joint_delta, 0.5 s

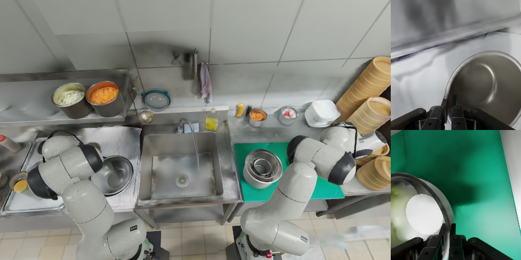R joints -26 36 -35 -102 34 116 -63, 367 -784 405, 6 25 -97, -25 -93 -26, 9. L joints 19 27 17 -120 -45 149 -2, 503 658 370, 28 -8 -96, 92 -25 29, 7. Camera -100 -7 1540, 56 -3 -83, -6 -100 -1

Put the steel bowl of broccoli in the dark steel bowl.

R531426462506453433538491 L500500500500500500500493
